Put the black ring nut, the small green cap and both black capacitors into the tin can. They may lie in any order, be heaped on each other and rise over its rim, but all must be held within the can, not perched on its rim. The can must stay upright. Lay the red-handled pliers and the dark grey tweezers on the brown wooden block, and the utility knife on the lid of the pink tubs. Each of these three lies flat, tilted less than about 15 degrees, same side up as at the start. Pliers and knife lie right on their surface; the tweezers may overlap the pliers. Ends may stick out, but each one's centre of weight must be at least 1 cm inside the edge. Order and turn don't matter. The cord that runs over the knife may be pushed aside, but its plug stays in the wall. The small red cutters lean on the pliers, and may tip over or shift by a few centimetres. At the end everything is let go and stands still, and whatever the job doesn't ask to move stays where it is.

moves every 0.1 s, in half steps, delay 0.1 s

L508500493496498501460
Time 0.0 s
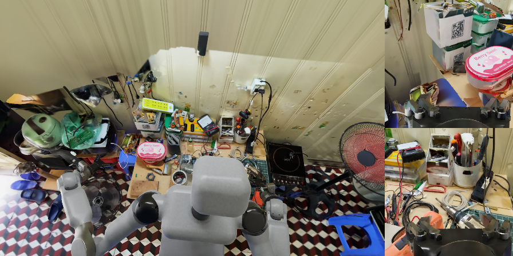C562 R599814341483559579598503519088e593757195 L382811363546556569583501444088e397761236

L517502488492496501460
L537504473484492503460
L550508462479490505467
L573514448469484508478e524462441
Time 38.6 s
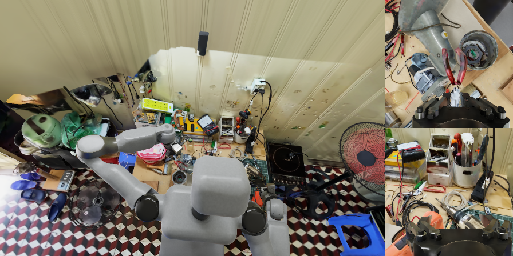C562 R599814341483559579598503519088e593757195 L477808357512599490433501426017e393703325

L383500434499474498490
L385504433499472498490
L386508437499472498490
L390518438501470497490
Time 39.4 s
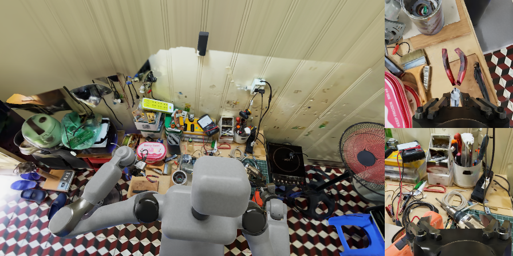C562 R599814341483559579598503519088e593757195 L430816333516599496466501406017e379734257

L439604468499464496490e512468449
L459606474494474500490
L481604481494480500490
L493580492496490501490
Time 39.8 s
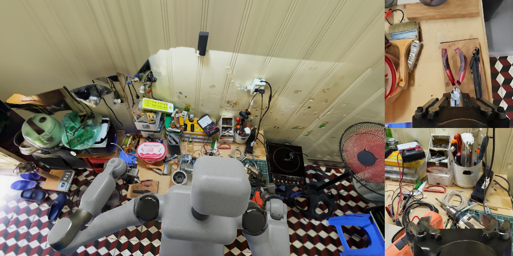C562 R599814341483559579598503519088e593757195 L420836329519598500487502401017e382733247

L493560492
L496534499
L495520497
L496508501
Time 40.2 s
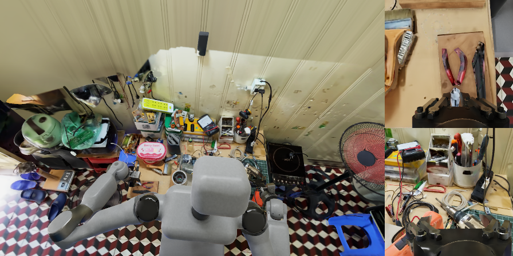C562 R599814341483559579598503519088e593757195 L420846327518598499490501401017e380732252

L494502502
L495500504
L495500504
L495500504
L497500503
L496500501
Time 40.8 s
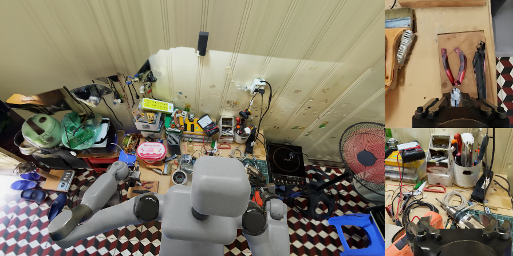C562 R599814341483559579598503519088e594757195 L420847328518598499490501400017e380732253

hold
hold
R510502509498500501460 L498500501500500500514
R518502517497500499460 L500500500500500500511
R542506538495500497460 L500500500500500500509
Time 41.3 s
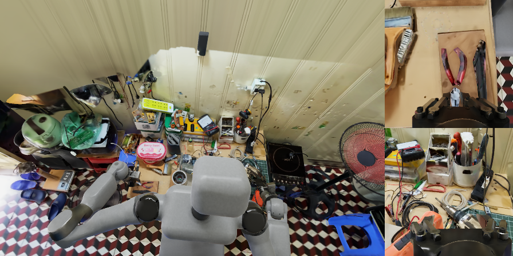C562 R600814342483560578598503519068e597757197 L420847328518598499490501400021e379732253

R560510552491502497471e599510557
R584520573485502494483e631504587 L500490500
R594536580481500494492 L498482501
R595558582480502492500 L492460501
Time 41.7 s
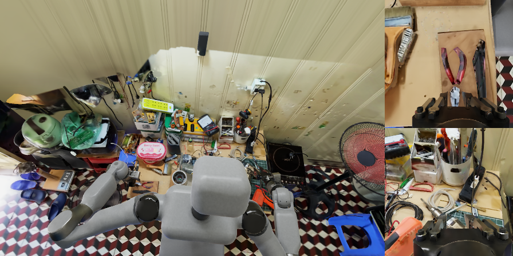C562 R612817353484567573598503518031e615759209 L419846328518598499490500400026e380732252

R588578574478504492500e609480615 L485444501
R558588548482504496500e586464593 L468424506
R542588526485502494500 L456412508
R516570505489500498500 L451416512
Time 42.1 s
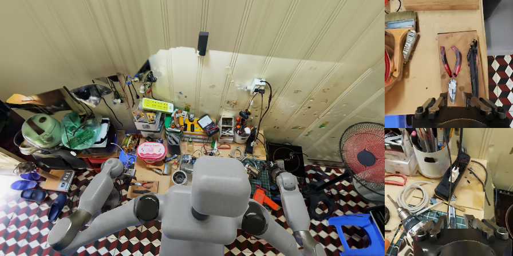C562 R626832366489576564599501517030e634757230 L414834327518598497489499401026e382733246

R510542505493502498500e528474533 L455428511e503470484
R503518503e529462524 L467450507e498456494
R503508497 L475468502
R501506496 L490486501
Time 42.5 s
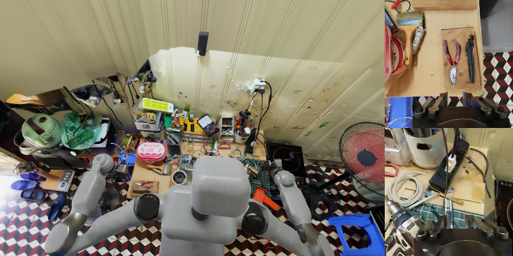C562 R628839367490579561599500516030e639753236 L407821329518598499490501401026e383729242

R501504497e508486504 L498496501e500488500
Re508486504 Le500490500
R503502497
hold
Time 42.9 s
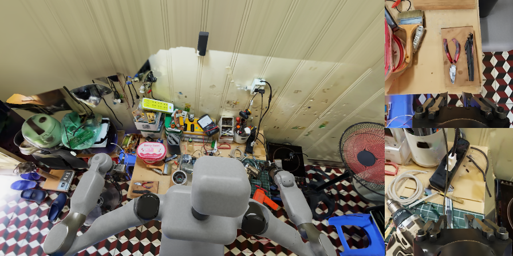C562 R628839367490579560599500516030e640751236 L406820329518598499490501400026e383728242

hold
hold
hold
hold
hold
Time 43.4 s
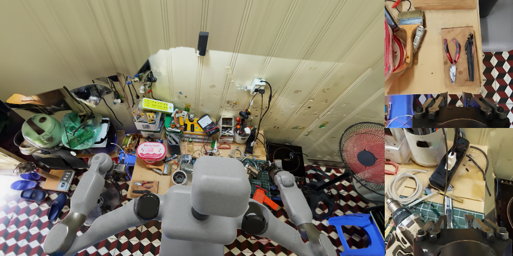C562 R628840367490579560599500516030e640751236 L406820329518598499490501400026e383728242

R498508507
R498516513
R496528527e523482543
R497536535502502499500e526482552
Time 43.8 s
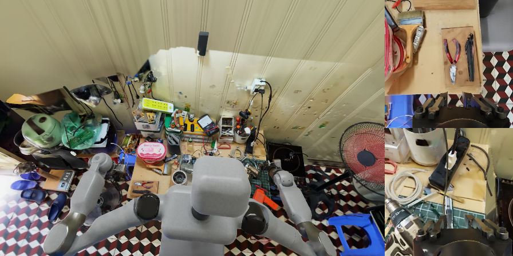C562 R627842368490579560599501516030e641752239 L406820329518598499490501400026e383728242

R499538530
R496534525503500501500
R499522523
R491516511e507494521
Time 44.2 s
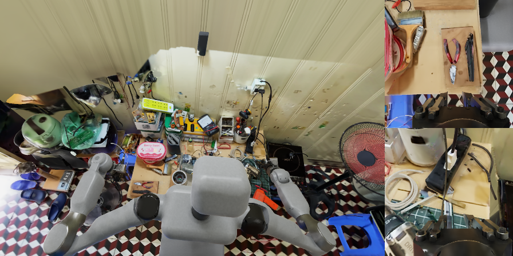C562 R627849374490578561599500515030e643752247 L406820329518598499490501400026e383728242

R484506508e511484520
R482504502
R479502501
R485500501
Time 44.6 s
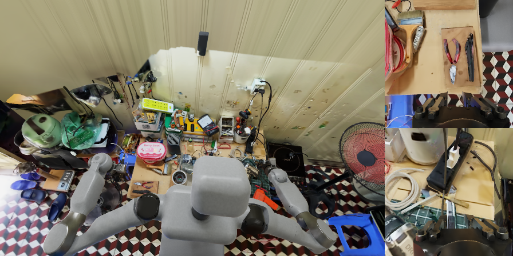C562 R625851375491578561599500515030e645751249 L406820329518598499490501400026e383728242

R490504501e508488512
R494508502e510486516
R499508503
R501508502
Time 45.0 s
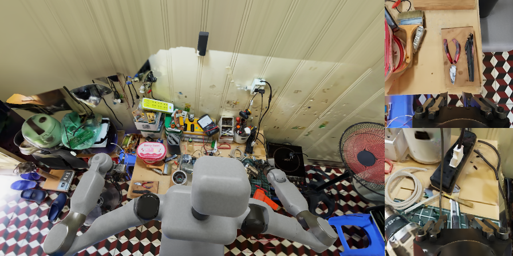C562 R623852375490578562599500515030e645750251 L406820329518598499490501400026e383728242

R499508503
R497506503
R499502503e504494505
Re504492505
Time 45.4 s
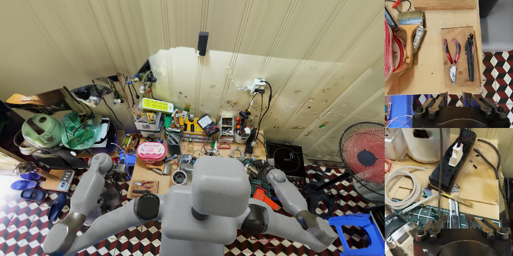C562 R624853375490578562599500515030e645751251 L406820329518598499490501400026e383728242

hold
hold
hold
R499502498500502500469
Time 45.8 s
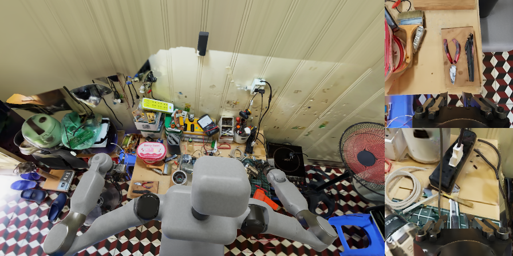C562 R624853375490578562599500515030e645750252 L406820329518598499490501400026e383728242

R499502498500502500469
R495500497500500500480
R495500497500500500481
R496500499500500500481
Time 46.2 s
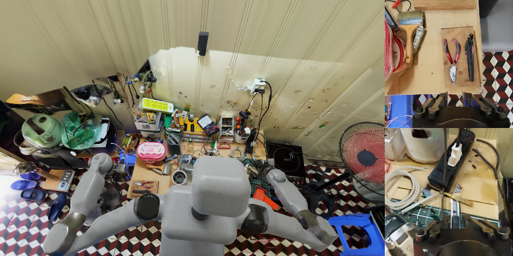C562 R624853375491578562599500514019e645750252 L406820329518598499490501400026e383728242

R497500499500500500481
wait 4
R500498500
R500496500504500501490
R504490501509500501490
R507484502513498502490
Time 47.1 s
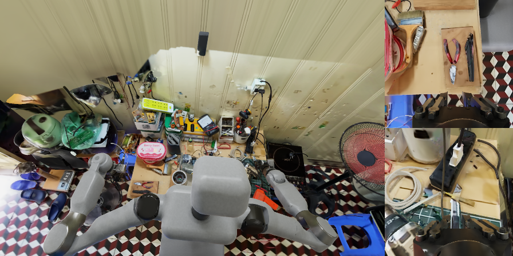C562 R623853375491577564599500514019e645750251 L406820329518598499490501400026e383728242

R522486508508498499490
R538492513
R552490523501498497490
R555488526
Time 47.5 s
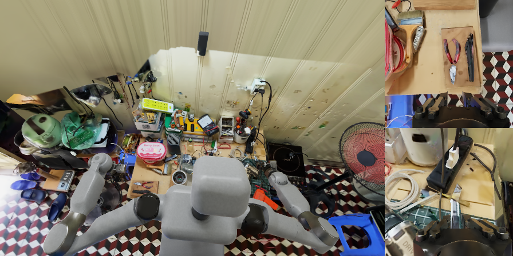C562 R626852375489574566599501516019e646746251 L406820329518598499490501400026e383728242

R542456519501496497490
R522426509499492496490
R499392509498484494490
R477382501497480497490
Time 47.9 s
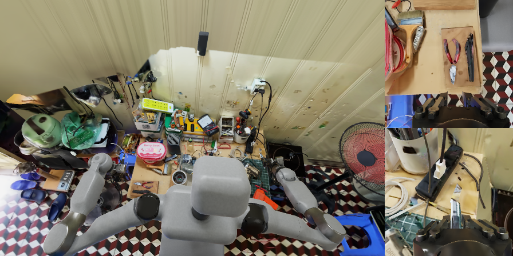C562 R634842377487575565598500519019e649738253 L406820329518598499490501400026e383728242

R446380501494476496490
R434376499497478497490
R404384509499476498490
R389406508499476496490e508476518
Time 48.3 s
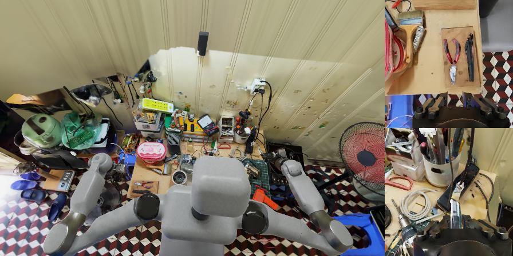C562 R623820376480579558594499534019e649732249 L406820329518598499490501400026e383728242

R368428509499474496490e515458544
R360446505499474496490
R357466502497476499490
R356474504497478499490
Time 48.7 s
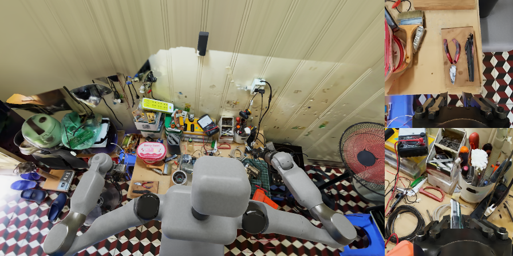C562 R598808377472581552587499549019e651725257 L406820329518598499490501400026e383728242

R358486504499478498490
R357492502500478500490
R358500497498480501490
R357498502499480498490
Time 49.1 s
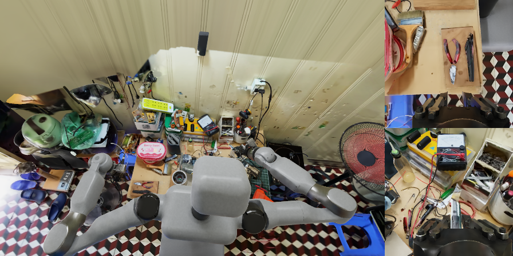C562 R570805378465581547580500560019e650711280 L406820329518598499490501400026e383728242

R357498502499478498490e444432648
R356496500500478500490e430440644
R361498502500480500490
R360498503501482502490
